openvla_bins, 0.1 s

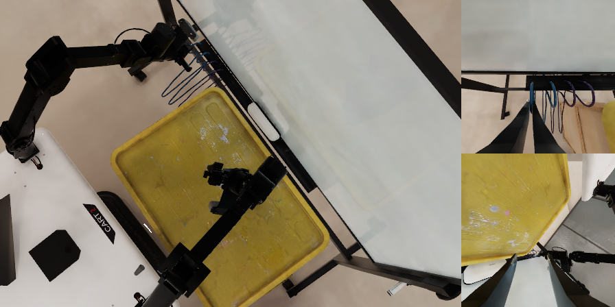R -35 44 1227, -53 -27 80, -78 -21 -59, 49. L -130 -333 1429, 56 -25 79, 59 79 -16, 5. Camera 1304, 0 -21 -98

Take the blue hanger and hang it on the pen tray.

128 128 128 128 128 128 144 127 129 128 128 128 128 0
